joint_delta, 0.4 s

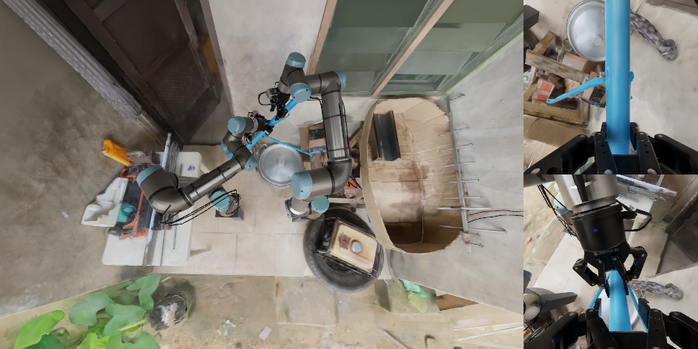R joints 101 -85 62 -62 -75 75, 431 -11 489, -12 23 -97, 91 42 -1, 58. L joints 39 -112 119 -143 -88 10, 420 10 409, 48 -53 -70, 82 55 15, 37. Camera -204 33 1351, 32 2 -95, 3 -100 -1

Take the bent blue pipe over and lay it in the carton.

R484473617415501487499 L500500500501500500463
